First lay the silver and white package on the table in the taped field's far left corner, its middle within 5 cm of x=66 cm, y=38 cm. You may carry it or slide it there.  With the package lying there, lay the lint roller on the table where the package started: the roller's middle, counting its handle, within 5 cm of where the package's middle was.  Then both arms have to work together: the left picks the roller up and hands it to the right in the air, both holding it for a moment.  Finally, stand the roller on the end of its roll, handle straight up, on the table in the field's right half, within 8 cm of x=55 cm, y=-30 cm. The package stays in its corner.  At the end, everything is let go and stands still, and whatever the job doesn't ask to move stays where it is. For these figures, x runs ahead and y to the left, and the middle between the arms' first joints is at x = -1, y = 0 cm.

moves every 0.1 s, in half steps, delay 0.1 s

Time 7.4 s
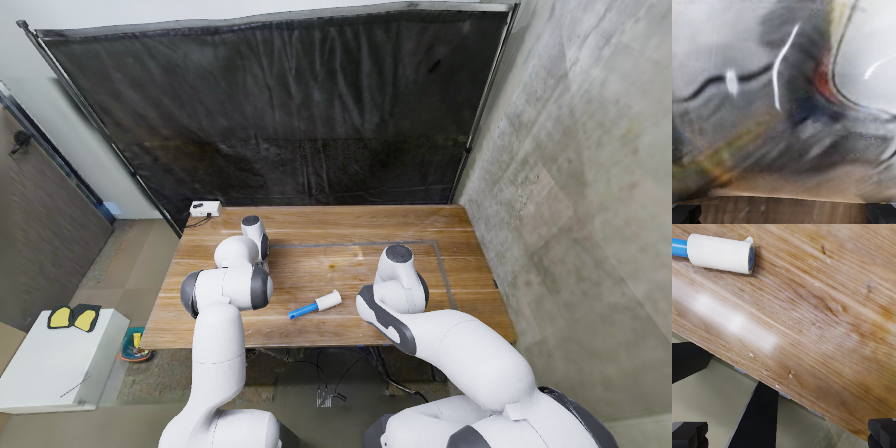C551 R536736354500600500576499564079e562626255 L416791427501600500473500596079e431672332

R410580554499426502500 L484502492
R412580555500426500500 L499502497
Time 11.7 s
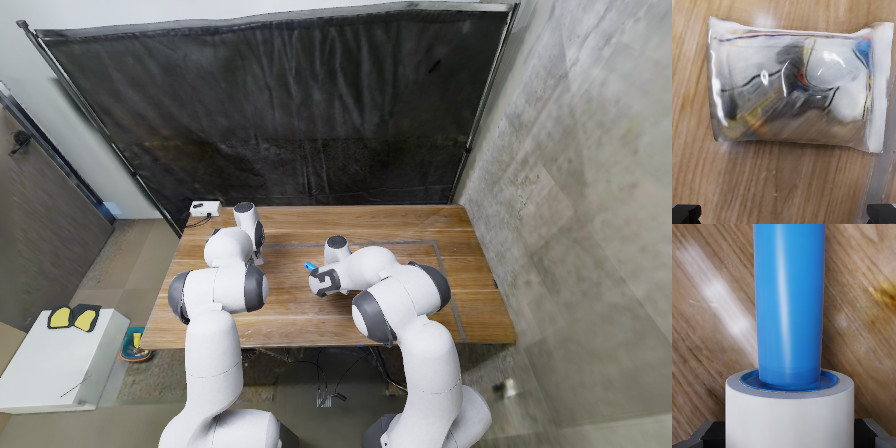C551 R503779397499600500566501575051e534651316 L418772427501600500473500596079e432661325

R528498553500578500490
R530500554500576500490
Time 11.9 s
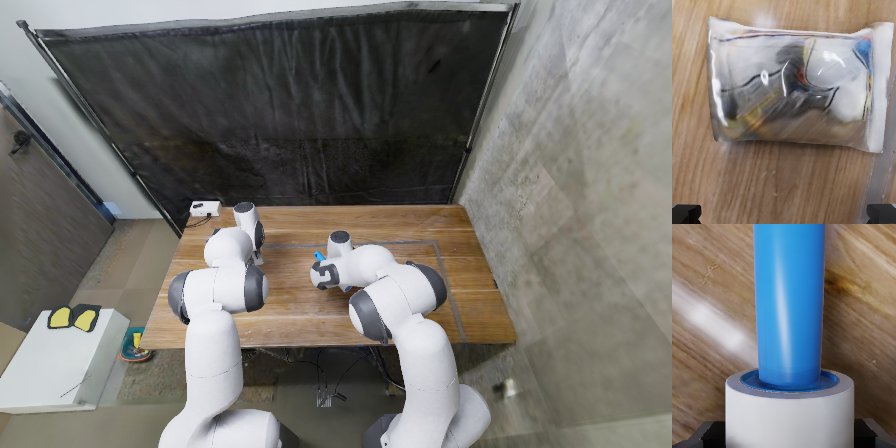C551 R505779401499600500581501558051e533653317 L418772427501600500473500596079e432661325

R529500556499576497490
R527498555499576497490
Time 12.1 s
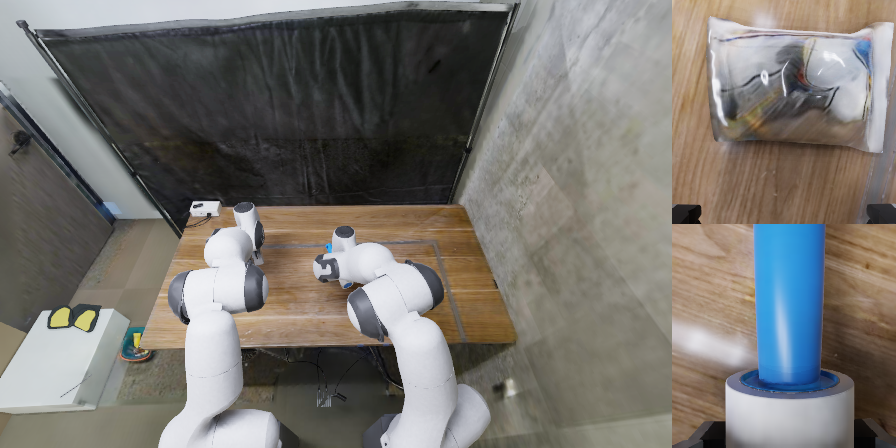C551 R510779408499600500597501525051e532656319 L418772427501600500473500596079e432661325

R527498555501578498490
R530500554501576498490
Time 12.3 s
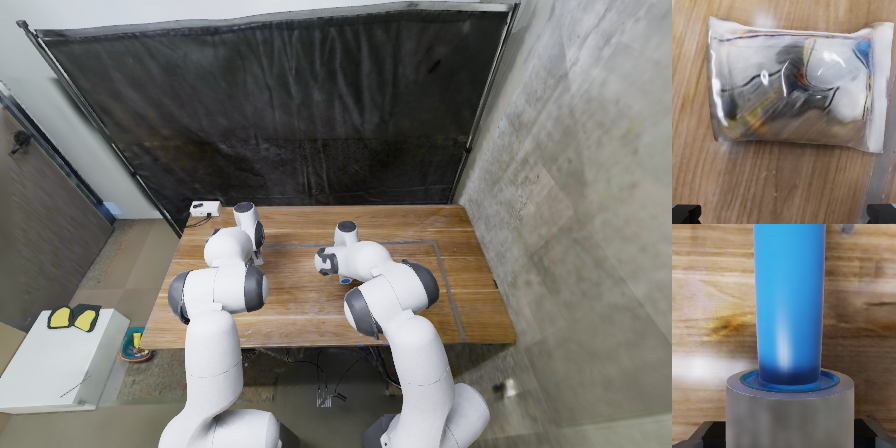C551 R512779413499600500600501502051e531658321 L418772427501600500473500596079e432661325

R528504553500574500490
R520518544500560500490
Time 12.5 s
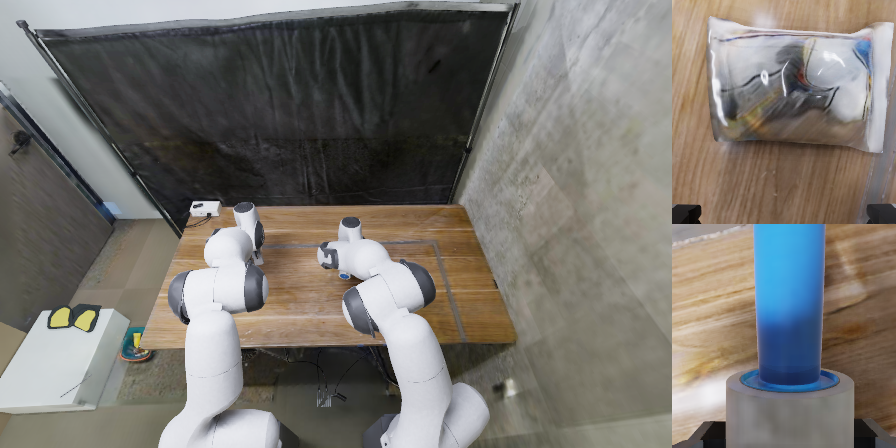C551 R515780418499600500596501474051e530661323 L418772427501600500473500596079e432661325

R517532536501546498490
R509546518501526498490
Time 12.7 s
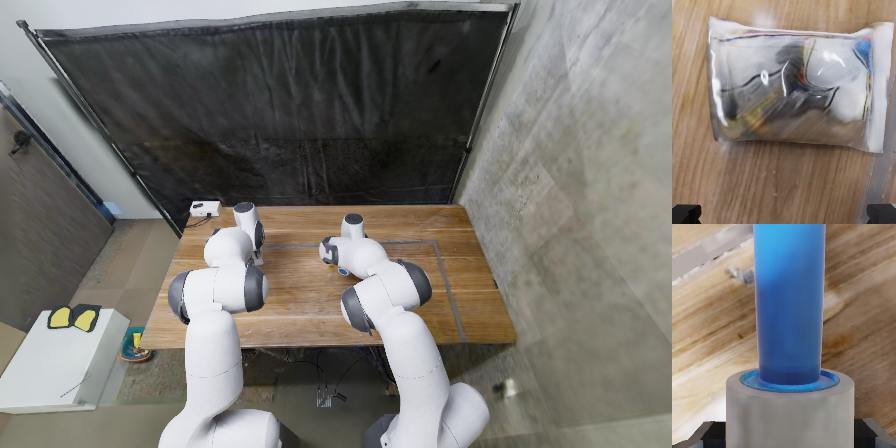C551 R518782422499600500589501454051e529665325 L418772427501600500473500596079e432661325

R503548511501508498490
R500532504
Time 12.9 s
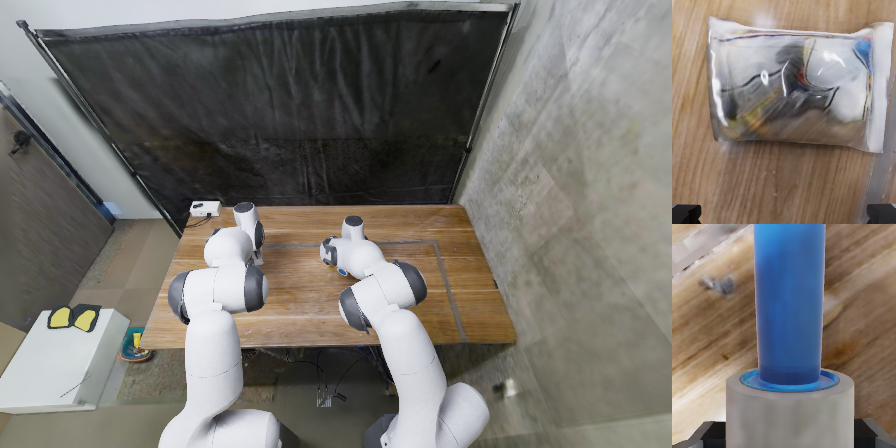C551 R518787424500600500585500448051e528669327 L418772427501600500473500596079e432661325

R500516504
hold
